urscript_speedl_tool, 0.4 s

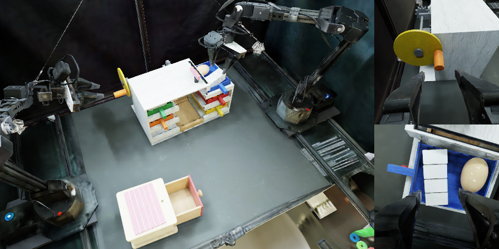R 117 671 761, -27 93 -25, -68 1 74, 51. L -310 670 640, 82 35 45, 48 1 -88, 45. Camera 889, 0 80 59, 100 0 0

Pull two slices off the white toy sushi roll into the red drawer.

speedl(in_tool([-0.024, 0.001, 0.058, 0.01, -0.01, 0.00]), a=5) # right
rq_move(65) # right
speedl(in_tool([0.000, 0.000, 0.000, 0.00, 0.00, 0.00]), a=5) # left
rq_move(85) # left
